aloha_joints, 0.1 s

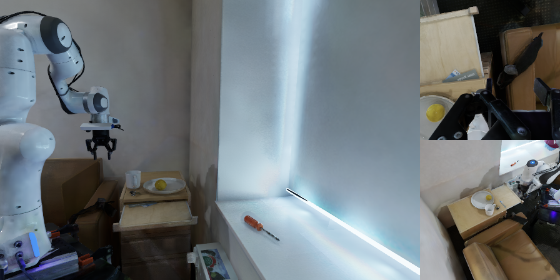R joints 15 3 20 -129 -4 131 -6, 420 294 289, -2 -6 -100, -68 74 -3, 64. Camera -208 -849 550, 79 60 -13, 61 -79 2
[0.266, 0.053, 0.351, -2.258, -0.071, 2.278, -0.111, 0.73]

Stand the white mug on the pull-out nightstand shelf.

[0.269, 0.226, 0.350, -2.087, -0.160, 2.288, -0.224, 0.73]
